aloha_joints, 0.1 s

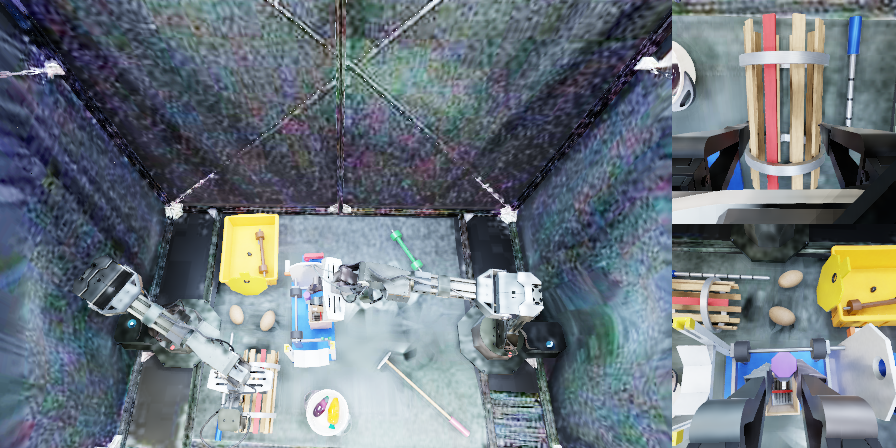R joints -8 11 -12 6 56 169, 50 76 260, -2 58 -82, 100 4 1, 16. L joints -29 -15 30 -7 68 63, -157 224 150, -16 -2 -99, 1 100 -2, 61. Camera -225 -6 1236, 45 2 -89, 2 -100 -1
[-0.514, -0.254, 0.530, -0.129, 1.188, 1.102, 0.94, -0.137, 0.189, -0.218, 0.106, 0.982, 2.944, 0.24]

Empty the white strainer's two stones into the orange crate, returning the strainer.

[-0.514, -0.254, 0.530, -0.129, 1.188, 1.102, 0.95, -0.141, 0.181, -0.313, 0.088, 1.133, 2.934, 0.00]
